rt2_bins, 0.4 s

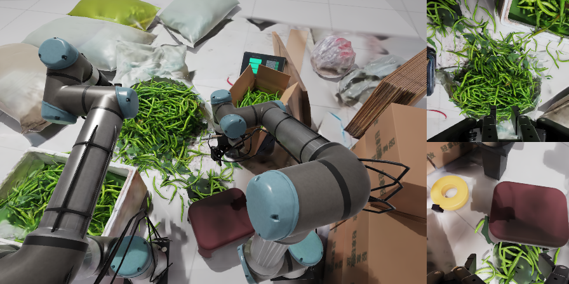R 369 -71 346, -29 -11 -95, -45 89 3, 88. L 503 359 621, 45 0 -89, 0 100 0, 25. Camera -136 21 1228, 57 -3 -82, -5 -100 0

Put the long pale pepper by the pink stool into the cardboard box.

0 133 194 56 122 102 97 0 128 128 128 128 128 128 185
